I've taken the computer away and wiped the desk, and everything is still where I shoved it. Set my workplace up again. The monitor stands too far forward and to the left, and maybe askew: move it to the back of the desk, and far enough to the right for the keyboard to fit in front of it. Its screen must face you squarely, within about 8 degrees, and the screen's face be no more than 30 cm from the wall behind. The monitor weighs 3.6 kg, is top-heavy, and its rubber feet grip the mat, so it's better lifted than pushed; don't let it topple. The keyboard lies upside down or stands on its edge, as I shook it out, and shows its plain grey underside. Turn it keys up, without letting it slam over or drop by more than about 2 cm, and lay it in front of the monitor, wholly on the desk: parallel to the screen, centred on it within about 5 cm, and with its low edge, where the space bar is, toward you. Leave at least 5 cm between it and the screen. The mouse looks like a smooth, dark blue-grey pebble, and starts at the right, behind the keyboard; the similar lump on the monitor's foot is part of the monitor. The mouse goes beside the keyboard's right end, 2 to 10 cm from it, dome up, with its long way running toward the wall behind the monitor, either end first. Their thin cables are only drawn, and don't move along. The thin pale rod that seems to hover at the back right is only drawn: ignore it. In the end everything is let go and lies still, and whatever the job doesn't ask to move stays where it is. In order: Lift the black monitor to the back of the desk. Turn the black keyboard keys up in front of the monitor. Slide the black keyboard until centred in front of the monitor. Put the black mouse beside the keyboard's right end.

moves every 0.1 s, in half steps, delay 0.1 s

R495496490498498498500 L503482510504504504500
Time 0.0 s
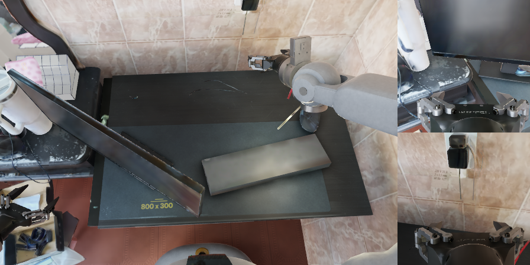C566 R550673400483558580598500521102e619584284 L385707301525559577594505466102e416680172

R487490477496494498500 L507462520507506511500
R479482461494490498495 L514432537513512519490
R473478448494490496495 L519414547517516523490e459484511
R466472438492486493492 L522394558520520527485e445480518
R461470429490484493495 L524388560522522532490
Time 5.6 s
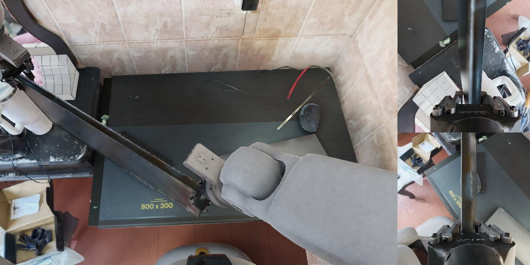C566 R497669290470594517553502585026e567534237 L379668365481598511447499415029e393571270

R498496502 L500498500
R498492502 L500494500
R498492502e534506524 L500494500
R498494502e534506526 L500496500
R496496500 L500496502
R496496500 L500494502
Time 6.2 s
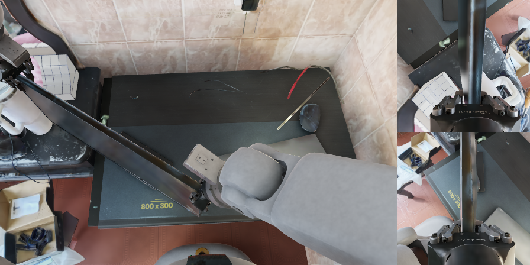C566 R497669291471594518553500585026e571535239 L379668365481598510447499415029e393571270

R496496500 L500496502
R496496500 L500496502
R496496502 L500496502
R498496502 L500496502
R498496502 L500496502
R498496502 L500496502
R498498502 L500496502
R498498502 L500496502
R498498502 L500496502
R498496502 L500494502
R498494504 L500492502
R498492504e532508524 L500490502
R498490504e538510529 L500486504
R498488504 L502484506
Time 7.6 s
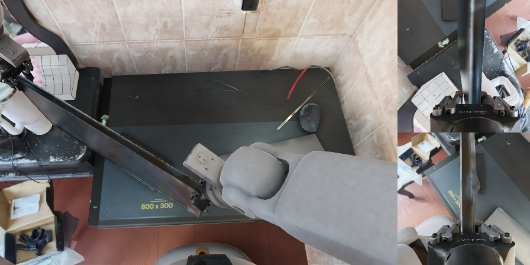C566 R497667290471594517553501585026e574535241 L379668364481598510447498415028e393570270

R498486504 L502480506e514486501
R501484512500498500490 L503478508e516484503
R505482516 L503476510502496500490
R509484523502496502490 L505480510
R512486527 L505482510502496498490
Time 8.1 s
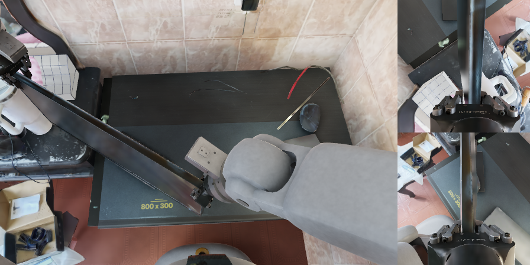C566 R498665292471594517553501585026e579536242 L379664365480598509448497414028e395568271

R500500500500500500490 L500500500500500500490
R500500500500500500490 L500500500500500500490
R502502496500494498490 L495508490
R504500502 L494514496
L494510498
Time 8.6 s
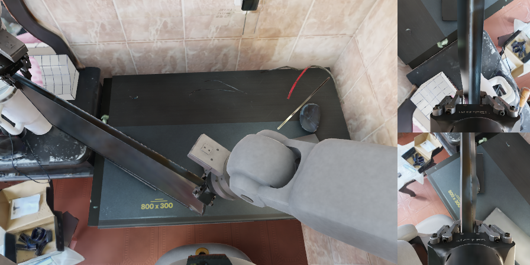C566 R499664292470594516551502586026e580537243 L379666363481598508449497414027e395568271

L494502500
L496502500
L496502500
R500498502 L496500500
R500496502 L496498500
R502494504 L496494500
R504490504 L498490502
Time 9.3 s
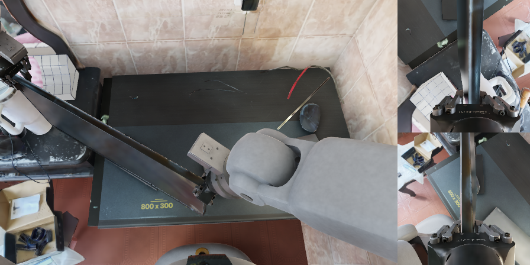C566 R499664293471594516551502586026e580537243 L379666363481598508449497414027e395568270

R505488508502498500490 L500486504
R507488514e503500488 L500484506502496500490e516486503
R500500500500500500490 L500500500500500500490
R500500500 L500500500500500500490
L498500496
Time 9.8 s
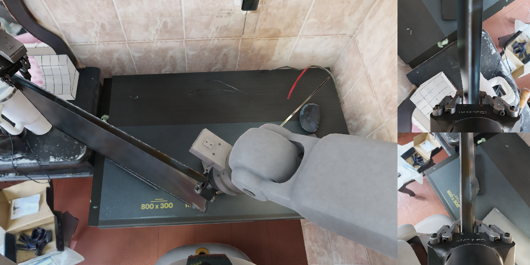C566 R499663294471594516551501586026e581537242 L379665363481598508449497414027e396567271

hold
hold
Re508502507
R500502498
R500506496 L502500498
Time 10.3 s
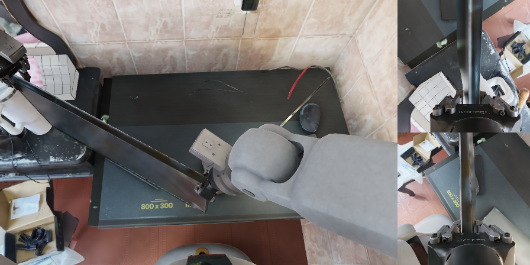C566 R500663294471594516551501586026e581537242 L379665363481598507450496414027e396567271

R502508496 L504500498
R504512496e490498497 L504500498
R504512496e490496497 L504500498
R504510500 L504500498
R504508502500498500517 L502502498500500500516e510492501
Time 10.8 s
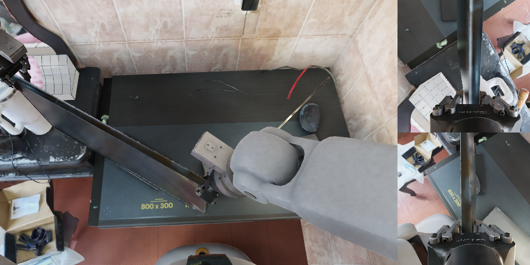C566 R500664293470594515550502586026e580537242 L379665362481598507450496414027e397567270

R504506502500498500517 L502502500500500500516e510492503
R502504502500500500515 L502504500500500500514
R511512491 L503516490496500498505
R513514489 L503518490
R511512489 L503514492
